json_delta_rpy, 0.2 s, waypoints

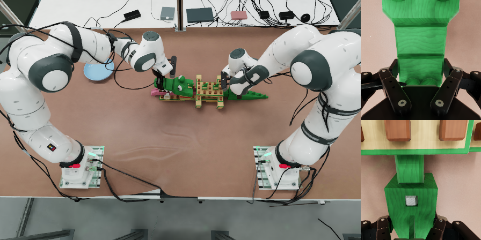R 396 -359 29, -2 -23 -97, 100 -7 0, 59. L 417 100 112, 0 -5 -100, -100 6 0, 75. Camera -268 -27 1087, 42 2 -91, 0 -100 -2

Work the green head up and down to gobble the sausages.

{"right": {"position": {"x": -7.6, "y": -32.7, "z": 6.7}, "rotation": {"roll": -1.4, "pitch": 0.2, "yaw": 0.2}, "grip": 0.21}, "left": {"position": {"x": 1.4, "y": 1.9, "z": 0.1}, "rotation": {"roll": 0.0, "pitch": -0.1, "yaw": 0.0}, "grip": 0.40}}
